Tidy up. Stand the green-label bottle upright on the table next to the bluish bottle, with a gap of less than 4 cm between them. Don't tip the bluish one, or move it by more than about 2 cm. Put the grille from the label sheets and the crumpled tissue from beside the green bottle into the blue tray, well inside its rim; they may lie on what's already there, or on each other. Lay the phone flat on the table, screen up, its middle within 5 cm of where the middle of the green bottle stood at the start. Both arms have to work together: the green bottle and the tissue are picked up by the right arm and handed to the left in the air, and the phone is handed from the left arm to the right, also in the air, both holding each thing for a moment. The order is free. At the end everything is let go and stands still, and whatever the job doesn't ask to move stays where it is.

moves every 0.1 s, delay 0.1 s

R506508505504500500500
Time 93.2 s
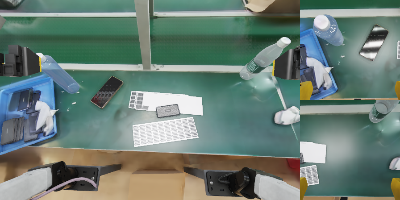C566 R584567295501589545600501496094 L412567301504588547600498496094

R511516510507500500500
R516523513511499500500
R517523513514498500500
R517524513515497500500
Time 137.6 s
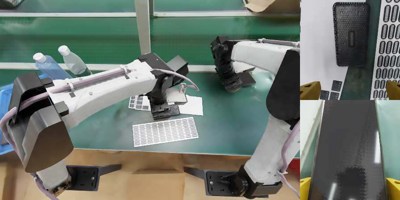C566 R591637333558581506520493402077 L504628295508600499516498401074

R539505504508519485490 L511505502501500506500
R534506499504513486490 L509506502500500505500
R531507497502509487490 L509506502500500505500
R529506496501507488490 L507506502500499505500
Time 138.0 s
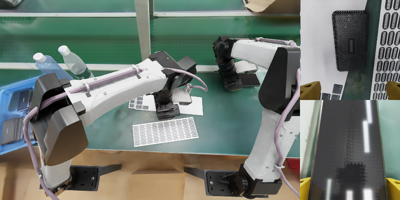C566 R597641336562579501504498400077 L508628295504600499515498401074

R528506494500506489490 L507506501501499504500
R525503493499505489490 L505505501501499503500
R522502492498504490490 L503505500
R521501491498504490490 L502505501
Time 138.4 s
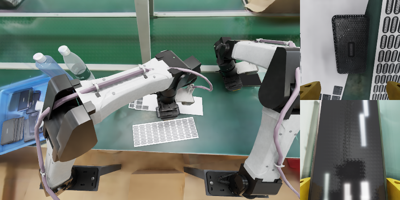C566 R599642337562578501502501400077 L510628295501600498515498401074

R520501491498504490490 L501505500
R520502491498504490490 L501505500
R520502491498504490490 L501505500
R518502491497503490490 L501505500
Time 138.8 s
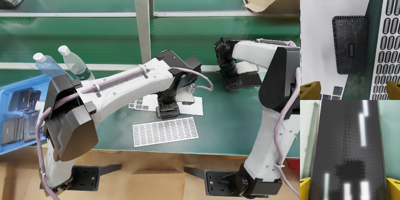C566 R600642337563578501501501400077 L510628295501600498515498401074

R516502491497503491490 L500503500
R513501492497502492490
R511501492498502493490
R509501493498502494490
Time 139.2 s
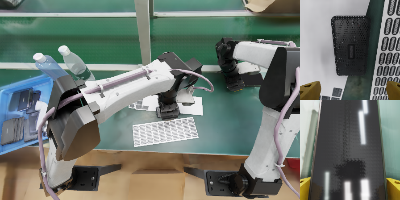C566 R602642336565576500500500400077 L510629295499600498516499401074

R508502493498502494490
R506502494498501496490
R504501495498501497490
R502502497
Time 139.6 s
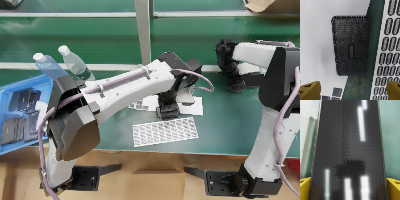C566 R604642335569573499498500400077 L510629295499600498516499401074

R500502498
R500502499
R499502499
R499502499
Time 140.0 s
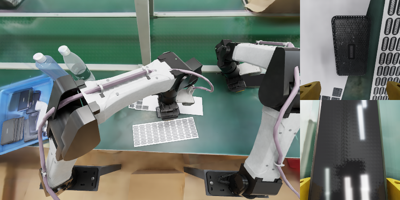C566 R604642335570572499498500400077 L510629295499600498516499401074

R499502499499499501518 L501503500
R499502499499499501518 L502506501
R499492501501499501516 L501508500
R498482504504499501500 L502511500
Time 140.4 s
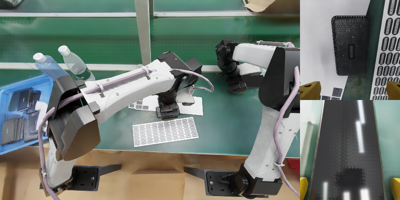C566 R605642335570571498497500400093 L510630295499600498516499401074

R499471506507499500500 L503513501
R500460507509498499500 L502514500
R504456501510497498500 L502515500
R507452498511496497500 L501515499500501501500
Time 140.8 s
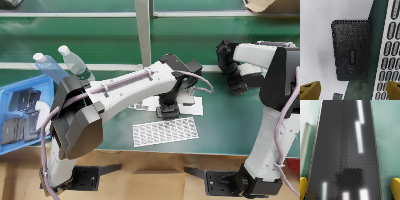C566 R605641334570571498497500400093 L511632296500600499515499401074

R512456489510494497500 L501515499
R516462480507492496500 L499516498
R520467470504490495500 L498517498
R521470466502488494500 L498518498
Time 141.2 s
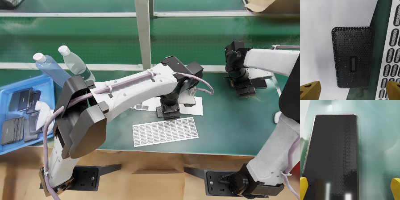C566 R610637325571570505502506400093 L513634297501600500515500401074

R522470463501487494500 L497519497498501503500
R522471461500486494500 L497519497498501503500
R523473459499486494500 L497517497
R523476458498485494500 L498515498
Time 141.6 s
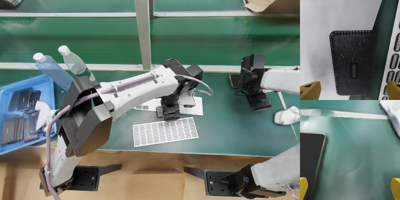C566 R619634309574566512511505401093 L513638297500600499515499401074

R523478458497483495500 L498514498
R523480457497482495500 L497515497
R520481463497482495500 L497515497
R517483469497482495500 L496514497
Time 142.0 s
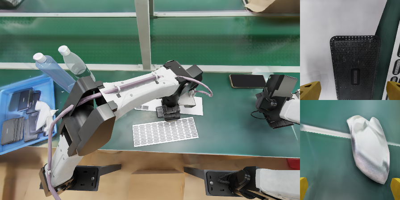C566 R629632290575564516520502402093 L514639297500600499515499401074

R512484480498483496500 L496514497
R509484488500485496500 L497513497
R504484501502487496500 L496512496
R500483509503490497500 L495512496
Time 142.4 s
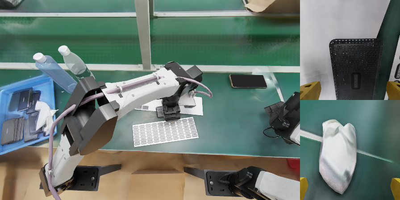C566 R633633281574564520528497404093 L514640297500600499515499401074

R499483513504492497500 L496510497
R500481512506495497500 L495510497
R500481511506496496500 L495510496
R501481511507497496500 L495509496
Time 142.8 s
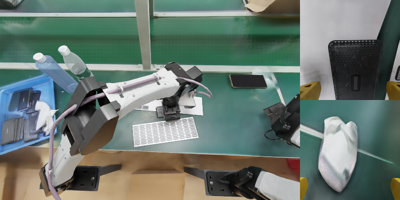C566 R632633281573565522533496406093 L514641297500600499514499401074

R501485509505497497500 L497506498
R500491507503498498500 L499502499
R500495505
R500496503
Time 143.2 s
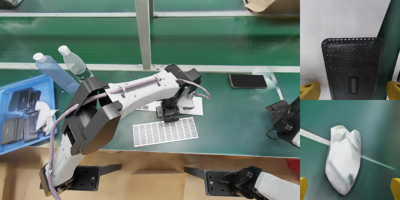C566 R633629282574562526534498406093 L513643296499600498514498401074

R501497502
R501497502
hold
hold
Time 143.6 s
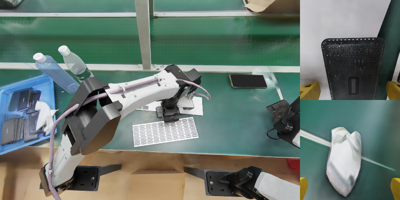C566 R633629283574561527535499406093 L513643296499600498514499401074

R502502502 L499500500500500500460
R505505503 L499500500500500500460
R507511504 L499500498499500499460
R508520504498499502500 L500500498498500499460
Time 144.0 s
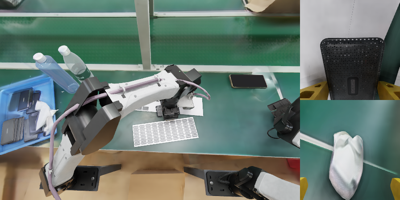C566 R634628284575559529535501406093 L513643297498600500514500401055

R509522504497499502500 L500500498498500499460
R510522503497499502500 L500499498
R510521504497499502500 L500499498
R511520505498500502500 L500500498
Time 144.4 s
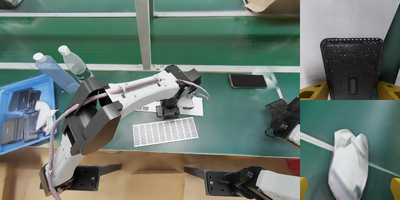C566 R636634286575560529536500407093 L513643297498600500514500401055

R512519506 L501494498499500498490
R514517508 L502489499500500497490
R512515506 L504482500501500496490
R509512504499499501500 L505477502503500495490
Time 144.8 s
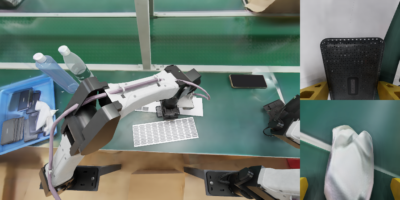C566 R639639288574560529536500407093 L513643297499600499514499401055

R508509503 L506474504504500494490
R506507503 L505474506505500495490
R505506502 L507471509506500495490
R505505502 L507469510507500494490
